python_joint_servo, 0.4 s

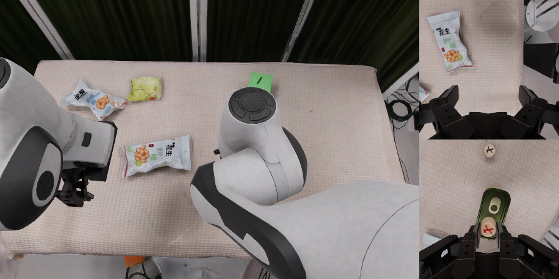R joints 23 0 6 -145 0 146 48, 400 -29 137, 0 0 -100, -90 -43 0, 22. L joints 7 -39 -5 -159 -4 119 49, 325 256 266, -2 -1 -100, -100 -1 2, 85. Camera 186 18 839, 38 2 -93, 9 -100 1
right.servo_j([0.400, 0.001, 0.108, -2.539, 0.002, 2.544, 0.844])
right.gripper.move(0.022)
left.servo_j([0.116, -0.672, -0.086, -2.773, -0.073, 2.083, 0.863])
left.gripper.move(0.085)

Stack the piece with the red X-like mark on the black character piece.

right.gripper.move(0.044)
